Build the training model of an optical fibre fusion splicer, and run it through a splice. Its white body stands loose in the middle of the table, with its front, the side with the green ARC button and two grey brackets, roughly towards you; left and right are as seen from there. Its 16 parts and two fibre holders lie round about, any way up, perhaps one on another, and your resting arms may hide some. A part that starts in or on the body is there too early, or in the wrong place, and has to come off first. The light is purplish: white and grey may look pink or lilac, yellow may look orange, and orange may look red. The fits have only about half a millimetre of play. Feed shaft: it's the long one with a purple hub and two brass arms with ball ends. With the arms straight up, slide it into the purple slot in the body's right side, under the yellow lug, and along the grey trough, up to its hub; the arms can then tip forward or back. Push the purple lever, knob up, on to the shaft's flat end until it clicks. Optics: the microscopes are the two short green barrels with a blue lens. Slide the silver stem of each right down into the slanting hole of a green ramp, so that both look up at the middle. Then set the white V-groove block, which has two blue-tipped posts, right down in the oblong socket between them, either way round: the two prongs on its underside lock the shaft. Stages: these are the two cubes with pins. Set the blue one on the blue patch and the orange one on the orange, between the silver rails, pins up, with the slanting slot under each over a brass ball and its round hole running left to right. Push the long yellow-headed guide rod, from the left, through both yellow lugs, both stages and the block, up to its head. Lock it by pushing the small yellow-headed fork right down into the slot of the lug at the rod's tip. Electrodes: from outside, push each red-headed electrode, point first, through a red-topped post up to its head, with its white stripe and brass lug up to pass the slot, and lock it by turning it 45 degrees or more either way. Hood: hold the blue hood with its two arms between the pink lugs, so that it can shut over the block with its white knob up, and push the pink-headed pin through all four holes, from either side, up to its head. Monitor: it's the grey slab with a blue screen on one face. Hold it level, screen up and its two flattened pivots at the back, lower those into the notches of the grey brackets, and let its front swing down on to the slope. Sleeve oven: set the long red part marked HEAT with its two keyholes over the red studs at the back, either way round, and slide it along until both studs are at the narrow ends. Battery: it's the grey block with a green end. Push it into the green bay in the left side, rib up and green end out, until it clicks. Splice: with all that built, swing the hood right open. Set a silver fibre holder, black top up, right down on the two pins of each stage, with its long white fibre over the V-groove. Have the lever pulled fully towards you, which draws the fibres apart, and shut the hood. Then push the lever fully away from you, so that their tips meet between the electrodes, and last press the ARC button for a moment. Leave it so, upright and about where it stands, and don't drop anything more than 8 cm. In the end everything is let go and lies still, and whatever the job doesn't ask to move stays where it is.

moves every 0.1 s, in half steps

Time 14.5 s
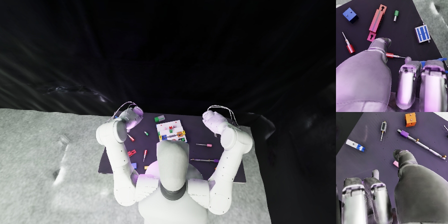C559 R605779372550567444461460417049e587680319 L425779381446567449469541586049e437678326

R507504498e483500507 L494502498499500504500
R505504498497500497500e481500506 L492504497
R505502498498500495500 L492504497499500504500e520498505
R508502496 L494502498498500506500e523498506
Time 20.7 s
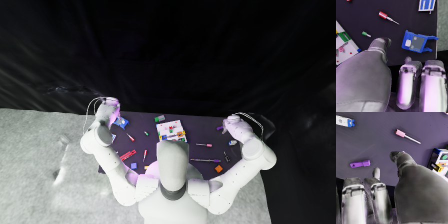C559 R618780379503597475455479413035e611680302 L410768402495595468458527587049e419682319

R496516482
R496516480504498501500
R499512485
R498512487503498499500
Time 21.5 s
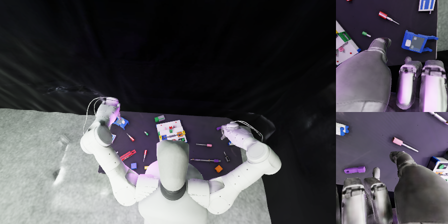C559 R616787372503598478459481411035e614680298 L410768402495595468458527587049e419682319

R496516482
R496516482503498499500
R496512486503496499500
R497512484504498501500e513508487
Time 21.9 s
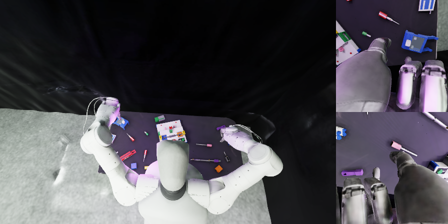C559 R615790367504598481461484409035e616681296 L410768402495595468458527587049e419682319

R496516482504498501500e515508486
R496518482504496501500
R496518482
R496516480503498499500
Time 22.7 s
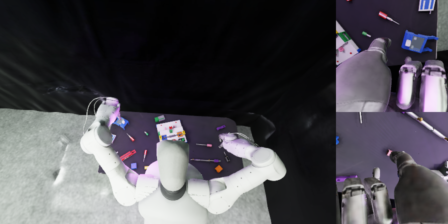C559 R613797360504599485465488407035e619683292 L410768402495595468458527587049e419682319

R496516480504496501500
R496516480
R496516482504498499500
R494518479504496499500e496498505
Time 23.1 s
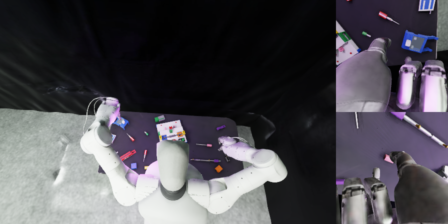C559 R612801355504599488467490406035e621684291 L410768402495595468458527587049e419682319

R494518479504496501500e493496508
R496516482
R497514484502498501500
R497514484503498499500
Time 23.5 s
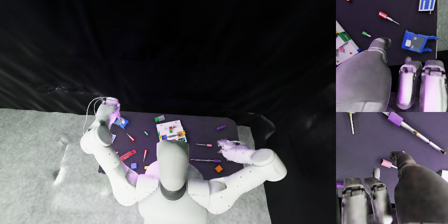C559 R611805351504599490470492405035e620684292 L410768402495595468458527587049e419682319

R496516482503496499500
R494518479504496501500
R494518479e490500516
R494518479504498501500e487498521
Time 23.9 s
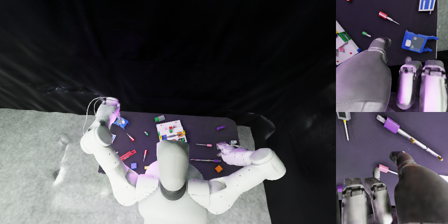C559 R609809346503600493472494404035e620685293 L410768402495595468458527587049e419682319

R496516482
R496516482503498499500
R497514484
R497512484502498501500
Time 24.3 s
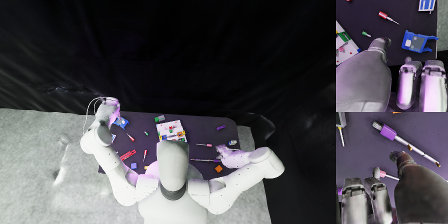C559 R608812343504600495474496404035e620686295 L410768402495595468458527587049e419682319

R496512486504496501500
R496512488e492502518
R498510489e489500520
R498508489503498499500
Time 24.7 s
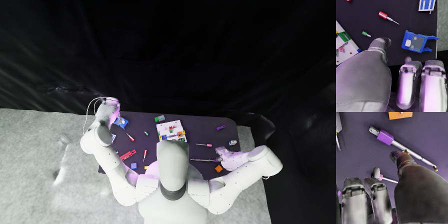C559 R608814340503600496475497403035e619687297 L410768402495595468458527587049e419682319

R498508489
R499508491
R498506493
R498506493502498501500
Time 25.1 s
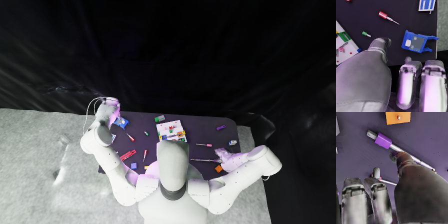C559 R607816338503600497476498403035e619688298 L410768402495595468458527587049e419682319

R498506493e490502516
R500506494e488500517
R499504496
R499504496
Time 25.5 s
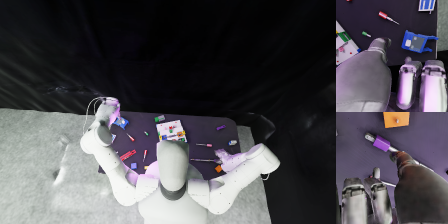C559 R607817337503600498477499403035e618689300 L410768402495595468458527587049e419682319

R499504496
R498504495502498501500
R498504493
R500506494
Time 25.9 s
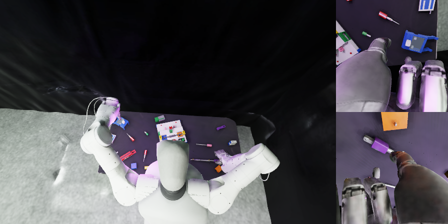C559 R607818335503600498478499403035e618690300 L410768402495595468458527587049e419682319

R499506496
R499504496
R499504496503498499500
hold
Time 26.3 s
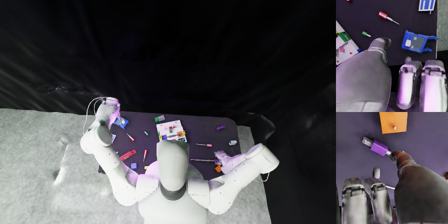C559 R606819335503600499478500402035e619691301 L410768402495595468458527587049e419682319

hold
hold
hold
R500512500
R500524500
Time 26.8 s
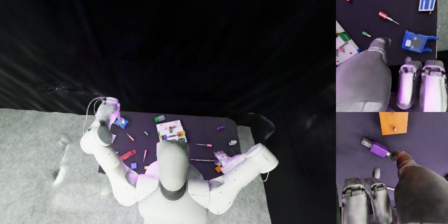C559 R606821335504600499479500402035e619693302 L410768402495595468458527587049e419682319

R502526501499502502500
R502526501
R500518500
R500516500
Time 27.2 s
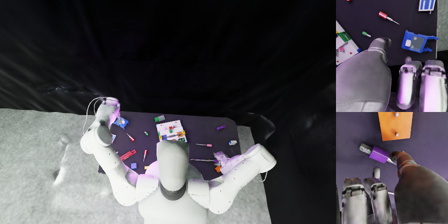C559 R606825335503600499478500402035e620697303 L410768402495595468458527587049e419682319

R502522501e512524496
R503524499e513526494
R501512498
R501508498
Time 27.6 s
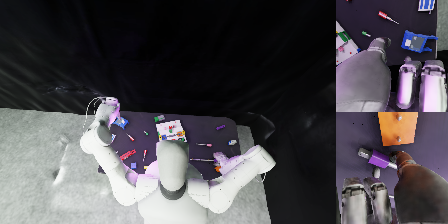C559 R607829335503600499478500403035e622701302 L410768402495595468458527587049e419682319

R502512501
R502508501500500500476
R500502500500500500476
R500500500500500500493
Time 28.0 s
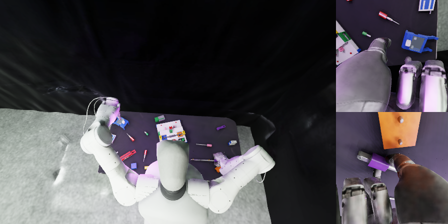C559 R607830335503600499478500402019e622702303 L410768402495595468458527587049e419682319

R500500500500500500494
R500500500500500500494
R500500500500500500504
R500488500
R500476500
R499472502
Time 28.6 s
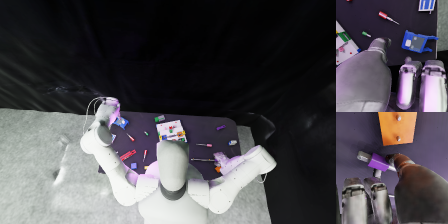C559 R607827334503600499478500402019e622699301 L410768402495595468458527587049e419682319

R499474502e504476482
R499474502e502476482
R499472502
R499484502
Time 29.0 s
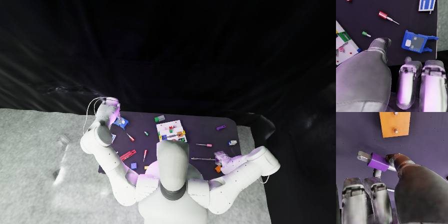C559 R607822335503600499478500402019e622695299 L410768402495595468458527587049e419682319

hold
hold
hold
R490500505
R480502510500496500500
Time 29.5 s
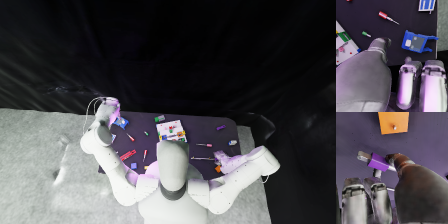C559 R605821336502600499479500402019e621694299 L410768402495595468458527587049e419682319

R475502511
R475502511500496500500
R475502511500494500500
R477502511
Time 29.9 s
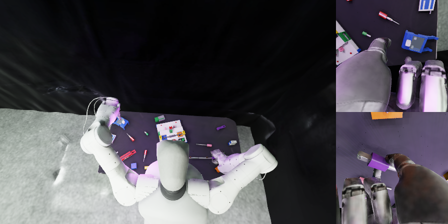C559 R600822338502600499482500402019e620695302 L410768402495595468458527587049e419682319

R475500511500496500500e482500523
R478500507498496499500e481498525
R478502509500494500500
R477502511
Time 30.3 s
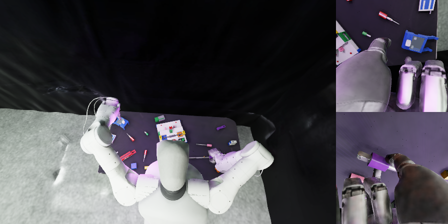C559 R594822340502600499485500401019e617696306 L410768402495595468458527587049e419682319

R477500513500496500500
R477502511498496499500
R475502511500496500500e476500526
R475502512500496500500e474498527
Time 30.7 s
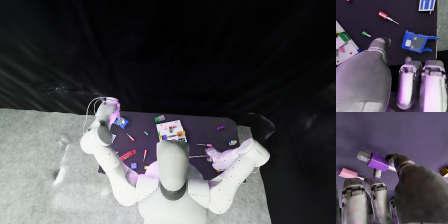C559 R589822343502600499488499401019e613696310 L410768402495595468458527587049e419682319

R475500512500494500500
R480500510
R480502510500496500500
R477502511498496499500e473500524
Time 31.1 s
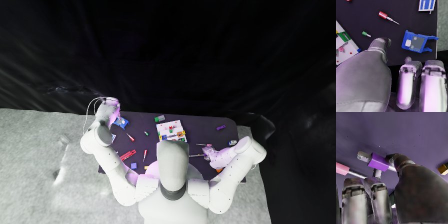C559 R584823345502600499492499400019e610696313 L410768402495595468458527587049e419682319

R475502511498496499500e468498527
R475502512500494500500
R477502511
R480502510500496500500
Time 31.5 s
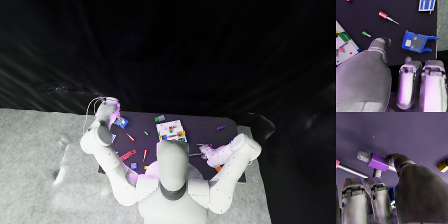C559 R579823347502600498495498400019e605696317 L410768402495595468458527587049e419682319

R482502509e470498519
R483502507500496500500e465496522
R483500507
R490500505
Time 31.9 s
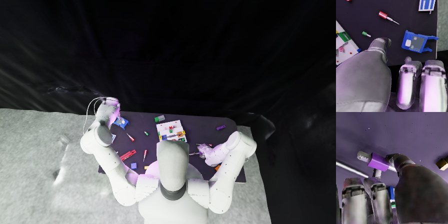C559 R575823349502600498497498400019e600696321 L410768402495595468458527587049e419682319

R494506504
R497510503e475506517
R497510501e473504518
R495510502501496498500
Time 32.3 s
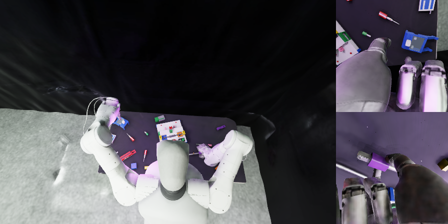C559 R575825349503600498497498400019e597697323 L410768402495595468458527587049e419682319

R497510501
R497508501
R497506503
R497506503
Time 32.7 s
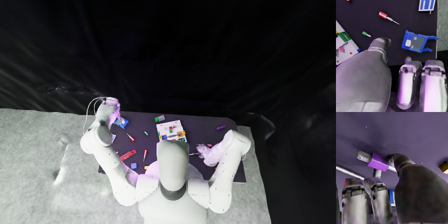C559 R574827349503600498499498400019e596699324 L410768402495595468458527587049e419682319

R497506501e482504509
R497506501e482504511
R497506503
R497506501
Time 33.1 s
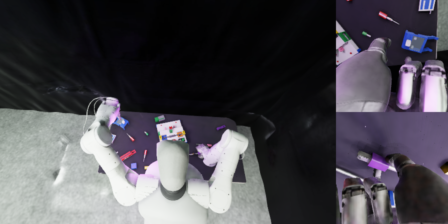C559 R574828350504600499499499400019e593700325 L410768402495595468458527587049e419682319

R497506501
R499506502
R500506500
R500508500
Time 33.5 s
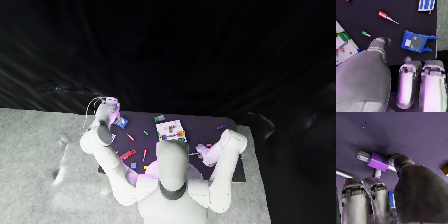C559 R574830349503600498499498400019e593701326 L410768402495595468458527587049e419682319

R499504502e487502506
Re487498506
hold
hold
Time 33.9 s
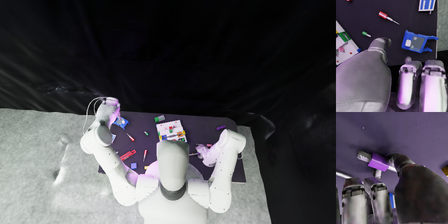C559 R573830350503600499499499400019e592702327 L410768402495595468458527587049e419682319

hold
R502500501500500500515
R502500501500500500515
R499500502500500500507
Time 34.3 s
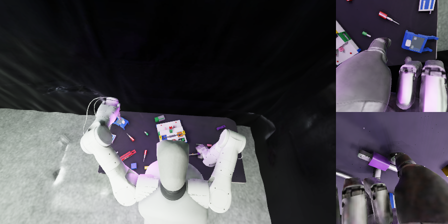C559 R574830350503600498499499400027e592701327 L410768402495595468458527587049e419682319

hold
hold
hold
R500490500
R500480500
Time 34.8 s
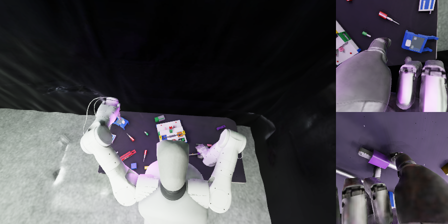C559 R573828350503600499499499400028e592700326 L410768402495595468458527587049e419682319

R500476500
R500474500
R500476500
R500476500500500500505
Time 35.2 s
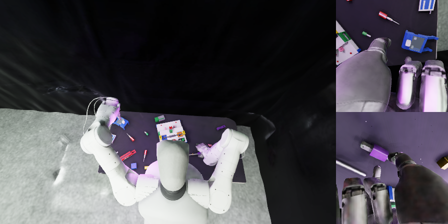C559 R573824350503600499499499400028e592695325 L410768402495595468458527587049e419682319

R500474500500500500505
R499472502e487470494
R500482500e485480499
R499494502
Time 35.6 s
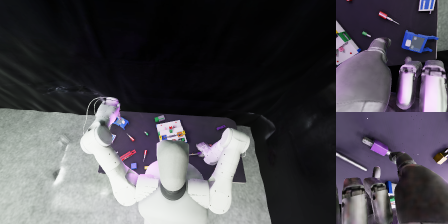C559 R573819350503600499499499400032e591690323 L410768402495595468458527587049e419682319

hold
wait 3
R504500499500496500500
R508500501500494500500
R508500501502494501500
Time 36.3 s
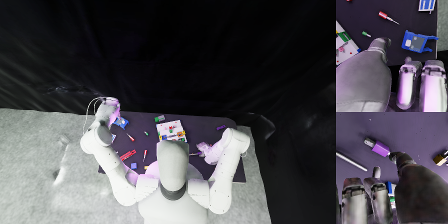C559 R574819350503600499502499400032e591690323 L410768402495595468458527587049e419682319

R506498500502494501500
R506500500500494500500
R508500503500492500500
R504500501
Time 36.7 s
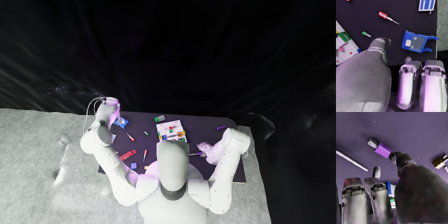C559 R576819350504600499506499400032e591690323 L410768402495595468458527587049e419682319

R504500501500498500500
R506498502502496501500
R506498500502494501500
R506500500499494502500e520502490
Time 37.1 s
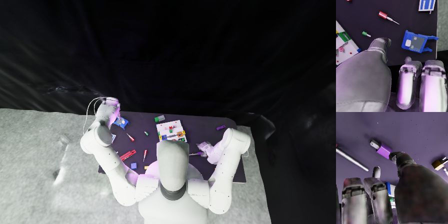C559 R577819350503600500510499400032e592690322 L410768402495595468458527587049e419682319

R508500503499494502500e525502489
R508500501500494500500
R506500500501494498500
hold
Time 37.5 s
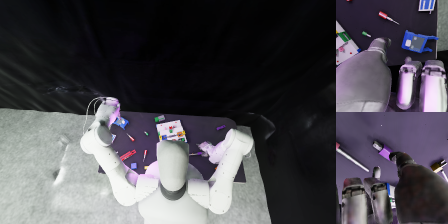C559 R578819350503600500514499401032e594690321 L410768402495595468458527587049e419682319

Re510502495
Re512502496
hold
hold
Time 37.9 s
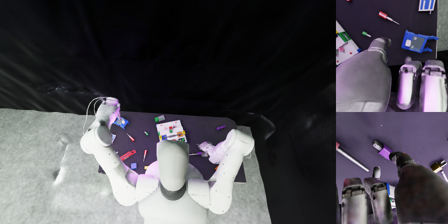C559 R578819350503600500514499401032e595691321 L410768402495595468458527587049e419682319

hold
R500512500
R500524500
R501528498
R501528498e514528503
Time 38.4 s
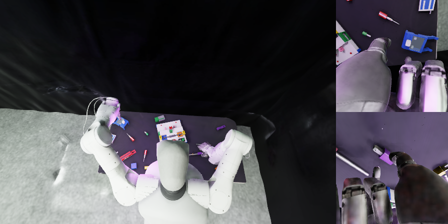C559 R578823351503600500514500401032e596695323 L410768402495595468458527587049e419682319

R500526500e516528501
R503524499
R501522498
R499518497
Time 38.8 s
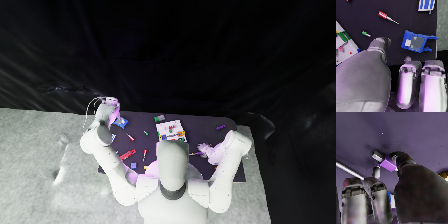C559 R579828350503600500514499401032e597700323 L410768402495595468458527587049e419682319

R498516499
R500508500499502502476
R500502500499502502476e510504495
R500500500500500500494
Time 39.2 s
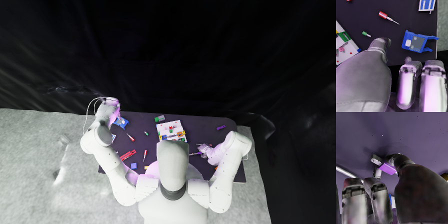C559 R579830351503600500513499401018e598701323 L410768402495595468458527587049e419682319

R500500500500500500495
R500500500500500500495
R501500498500500500495
R501488498500500500505
R498476499
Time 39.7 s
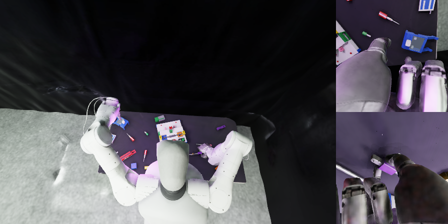C559 R579829350503600500513499401018e598700323 L410768402495595468458527587049e419682319

R499474502
R500474500
R501472498
R500474500
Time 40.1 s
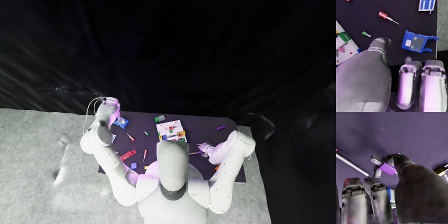C559 R579822350503600500514500401018e599695321 L410768402495595468458527587049e419682319

R500486500
Re509498492
Re510502495
hold
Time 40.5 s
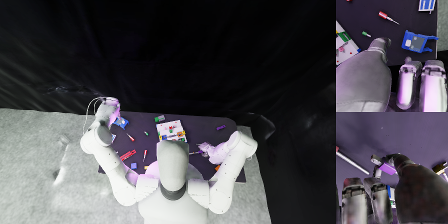C559 R579821350503600500513499401018e600693319 L410768402495595468458527587049e419682319

hold
hold
R504492508 L511502499505502498500
R505484516 L523504501508504496500
R506482519 L527504503506504496500
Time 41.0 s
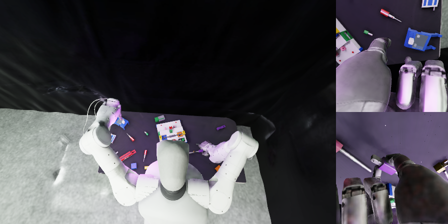C559 R579819352503600500514499401018e601692318 L413769402496596471460525588049e418681318

R509482518499498502500 L527504503506504496500
R509482518 L527506503508504496500
R509482518 L527506501508504496500
R507482517 L525504500506504496500
